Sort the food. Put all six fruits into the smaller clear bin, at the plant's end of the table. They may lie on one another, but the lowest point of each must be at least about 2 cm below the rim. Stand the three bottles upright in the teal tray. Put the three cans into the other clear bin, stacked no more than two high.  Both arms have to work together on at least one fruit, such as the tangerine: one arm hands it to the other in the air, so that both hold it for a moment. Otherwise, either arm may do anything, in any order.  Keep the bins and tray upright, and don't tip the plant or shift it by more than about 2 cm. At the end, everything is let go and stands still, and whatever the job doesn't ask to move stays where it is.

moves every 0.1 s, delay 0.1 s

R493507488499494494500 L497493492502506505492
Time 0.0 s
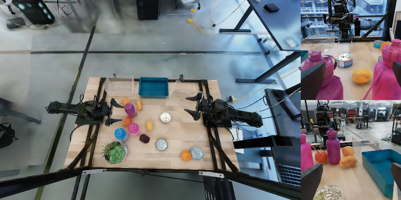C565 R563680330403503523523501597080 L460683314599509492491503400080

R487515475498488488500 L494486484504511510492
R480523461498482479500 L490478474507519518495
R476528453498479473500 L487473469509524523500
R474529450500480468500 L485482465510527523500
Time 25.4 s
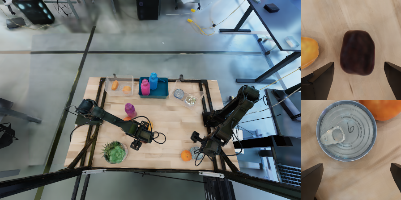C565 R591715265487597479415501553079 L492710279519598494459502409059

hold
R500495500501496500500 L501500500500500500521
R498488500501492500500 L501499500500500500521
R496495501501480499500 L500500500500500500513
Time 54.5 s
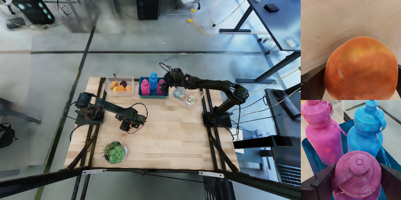C565 R525688377432562540551500586055 L460724309476597506412476542067

R513484493 L500499500500500500460
R521472488 L498486504500500500460
R525466484 L497472507500499499460
R524468485 L490463527498495498490
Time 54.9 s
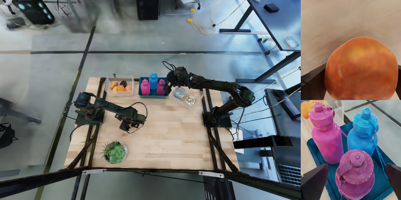C565 R531680374432561540551500586067 L460721310476597506412476542065

R520472487 L485460544497491497490
R514481491499500499500 L482461554496489497490
R510486494 L481461553497490496490
R505494497 L481461554497490495490
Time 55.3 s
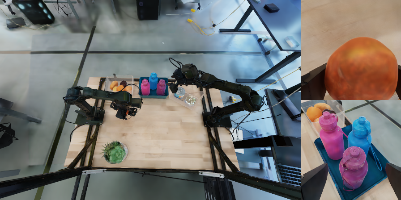C565 R538670370432562540551500586067 L455705327480598498407481531065

R502498499 L481461554498490495490
R500500500 L481469557499489494490
L480476560500489494490
L478491563501489495490
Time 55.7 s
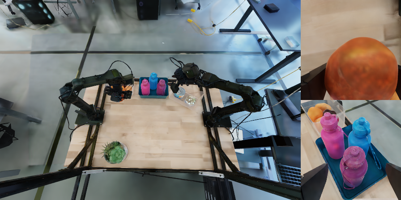C565 R539668369432562540551500586067 L448691350488599493402489517065

L478501564501490495490
L478510564501491496490
L480511565503493495490
L480518561503495496490
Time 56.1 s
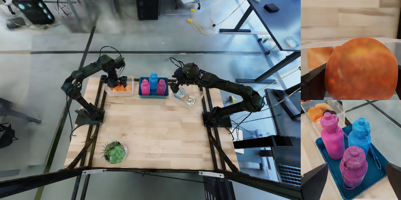C565 R539668369432562540551500586067 L439692375495600493400496504065

L481524558503496497490
L489535535
L496542515
L500536502
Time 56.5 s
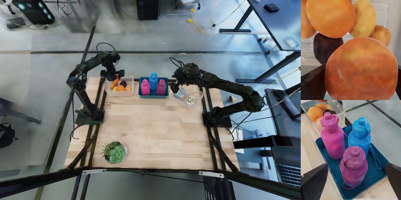C565 R539669369432562540551500586067 L433704393499600495400499499065

L500525501
L500511500
L500504500
hold
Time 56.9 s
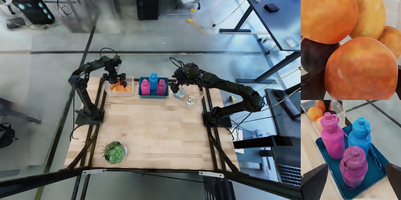C565 R539669369432562540551500586067 L433712394499600495400499499065

hold
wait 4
L501500500500499500515
L501499500500500500515
L500487500500500500513
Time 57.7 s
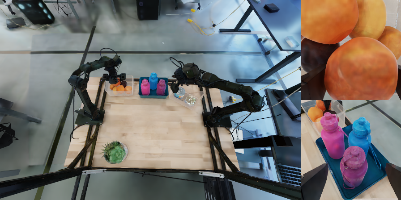C565 R539669369432562540551500586067 L433712394500600495400499499071

L499477500
L498461496
L497452493
L497455493
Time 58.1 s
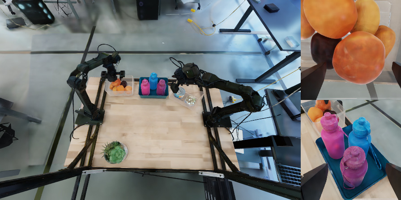C565 R539669369432562540551500586067 L433701393500600495400500499079

L496463492
L497475494
L498482496
L499491498
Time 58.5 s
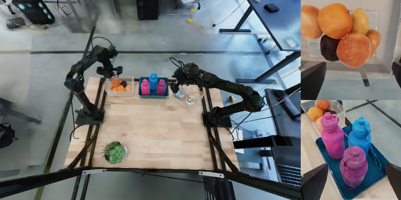C565 R539669369432562540551500586067 L432688391500600495400500499079

L500496499
hold
hold
hold
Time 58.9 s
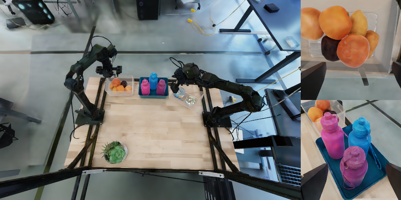C565 R539669369432562540551500586067 L432686390500600495400500499079

hold
hold
hold
hold
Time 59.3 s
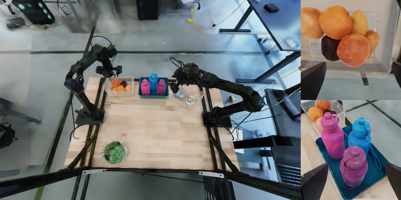C565 R539669369432562540551500586067 L432686390500600495400500499079

hold
hold
hold
hold
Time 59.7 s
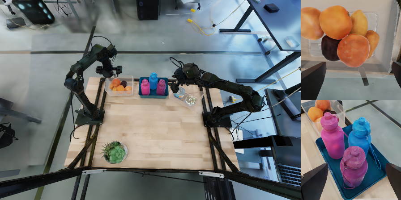C565 R539668369432562540551500586067 L432686390500600495400500499079

hold
hold
hold
hold
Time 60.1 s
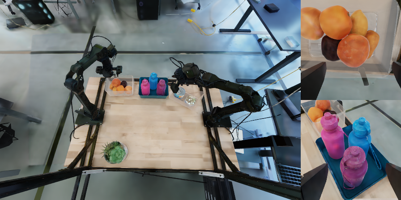C565 R539668369432562540551500586067 L432686390500600495400500499079

done
